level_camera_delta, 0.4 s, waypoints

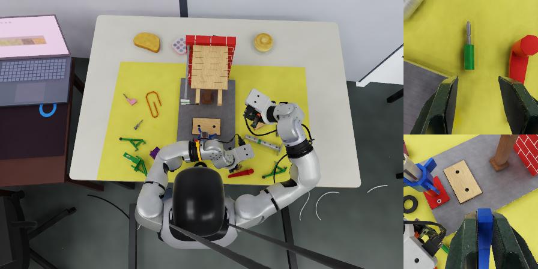R 153 803 319, -57 76 31, 48 0 88, 10. L 145 989 202, 45 88 14, 33 -2 -95, 38. Camera 1024, 1 96 30, 100 -1 0

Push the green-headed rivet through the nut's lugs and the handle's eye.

R500500500500500500490 L503493506502498497501
